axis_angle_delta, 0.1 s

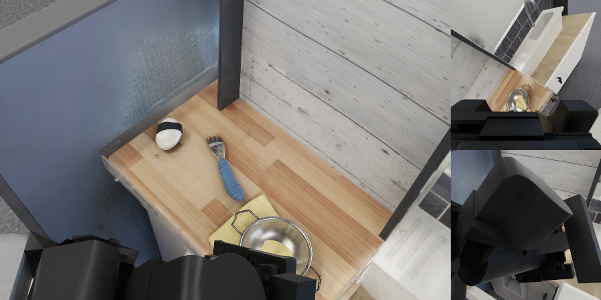R 184 -88 91, 72 -28 -63, -66 -54 -52, 49. Camera 40 -184 598, 41 41 -82, 71 -71 0

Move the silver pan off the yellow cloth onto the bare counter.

position: -0.5 0.9 -1.5; rotation: 0.87 0.48 0.15 3.5; gripper: 5.0
